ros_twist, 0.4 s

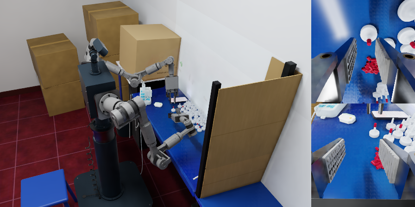R 460 -21 93, 17 88 -44, 98 -19 0, 43. L 523 144 77, -6 -29 -96, 98 -18 0, 24. Camera -269 -1451 1275, 31 76 -56, 93 -38 0

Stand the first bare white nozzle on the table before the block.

right_twist: {linear: {x: -0.002, y: 0.012, z: 0.000}, angular: {x: 0.03, y: 0.00, z: 0.01}}
right_gripper: {position: 0.045}
left_twist: {linear: {x: 0.001, y: -0.007, z: -0.006}, angular: {x: 0.00, y: 0.00, z: 0.00}}
left_gripper: {position: 0.023}
